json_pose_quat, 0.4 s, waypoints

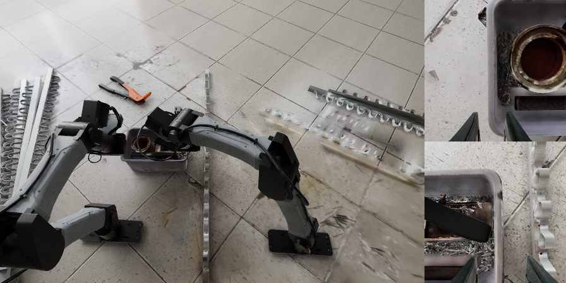R 274 83 153, 50 4 -86, 6 -100 -1, 38. L 239 311 150, 42 2 -91, 6 -100 0, 22. Camera -171 -26 828, 56 2 -83, 6 -100 1
{"right": {"position": [0.274, 0.083, 0.153], "rotation": [0.014, -0.965, -0.028, -0.259], "gripper": 0.038}, "left": {"position": [0.239, 0.311, 0.150], "rotation": [0.004, -0.976, -0.027, -0.215], "gripper": 0.022}}

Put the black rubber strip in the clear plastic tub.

{"right": {"position": [0.305, 0.086, 0.088], "rotation": [0.012, -0.966, -0.033, -0.256], "gripper": 0.032}, "left": {"position": [0.267, 0.314, 0.086], "rotation": [0.006, -0.976, -0.029, -0.214], "gripper": 0.021}}
